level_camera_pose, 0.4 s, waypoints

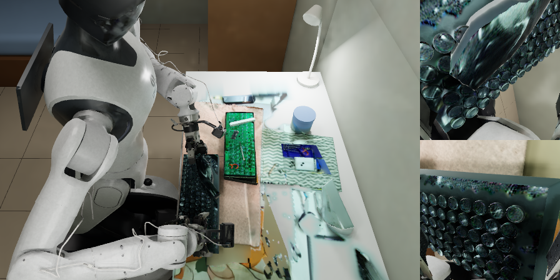R -1 1033 460, 38 78 50, 0 54 -84, 120. L -40 1012 735, 19 73 -66, -20 -63 -75, 120. Camera 1116, 1 77 64, 100 -1 0
R500758365538578550500554416120 L490753434519573434480437425120

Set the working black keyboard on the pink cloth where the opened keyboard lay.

R498756398537576553502557418120 L489751461518571432479436427120
